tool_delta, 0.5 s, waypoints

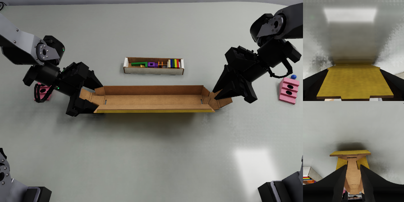R 187 422 364, -56 83 -2, -2 -4 -100, 25. L -148 459 365, 71 71 2, -2 -1 100, 70. Camera 471, 0 78 62, 100 0 0

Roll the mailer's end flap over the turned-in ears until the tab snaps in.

R525493461505504593499 L500500500500500499496
